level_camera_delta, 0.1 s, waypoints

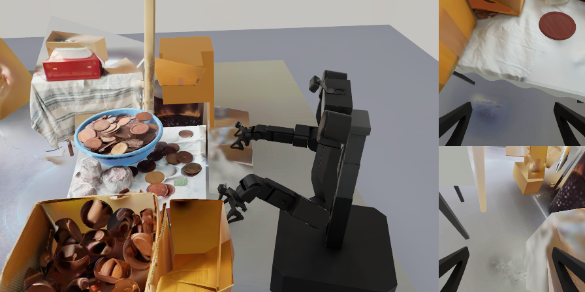R 85 1345 2018, -79 54 29, 25 -15 96, 99. L 12 1160 1227, -68 71 -19, -27 0 96, 99. Base. Camera 1229, 0 56 83, 100 0 0

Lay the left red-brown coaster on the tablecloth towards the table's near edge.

R500500500500500500500 L500500501501500500500 B509500492
